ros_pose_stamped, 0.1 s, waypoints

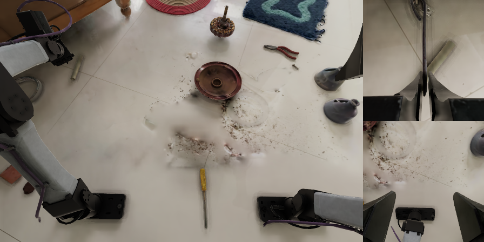R 276 -353 306, 47 1 -88, 1 -100 -1, 87. L 543 525 80, 63 51 -59, 62 -79 -1, 8. Camera 42 23 580, 40 2 -91, 2 -100 -1
right_pose: {position: {x: 0.2764, y: -0.3535, z: 0.3057}, orientation: {x: -0.970, y: -0.003, z: -0.242, w: 0.005}}
right_gripper: {position: 0.0870}
left_pose: {position: {x: 0.5433, y: 0.5251, z: 0.0799}, orientation: {x: -0.842, y: -0.290, z: -0.428, w: 0.153}}
left_gripper: {position: 0.0080}

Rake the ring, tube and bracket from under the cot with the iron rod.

right_pose: {position: {x: 0.2763, y: -0.3534, z: 0.3058}, orientation: {x: -0.970, y: -0.003, z: -0.242, w: 0.005}}
left_pose: {position: {x: 0.5124, y: 0.4973, z: 0.1027}, orientation: {x: -0.838, y: -0.290, z: -0.442, w: 0.136}}
left_gripper: {position: 0.0000}
